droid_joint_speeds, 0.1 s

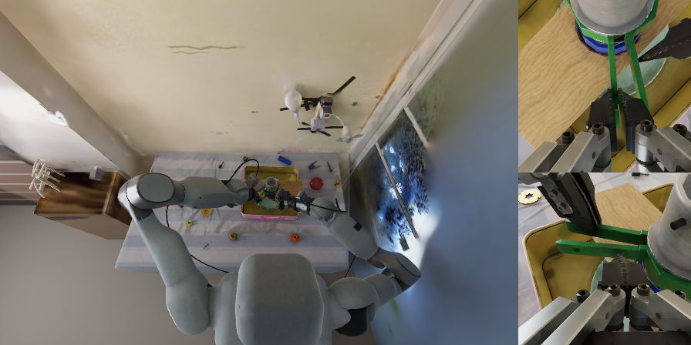R joints -38 40 -15 110 41 -32 -19, 463 -1 128, 40 71 -58, 87 -50 -1, 0. L joints -60 -66 115 -111 -128 18 -14, 460 44 133, 26 -26 -93, -70 -72 0, 5. Camera 36 25 1293, 43 1 -90, 0 -100 -1

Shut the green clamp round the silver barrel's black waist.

[0.04, 0.04, -0.03, -0.03, -0.01, -0.01, 0.01, 1.00, 0.00, 0.00, 0.00, 0.00, 0.00, 0.00, 0.00, 1.00]
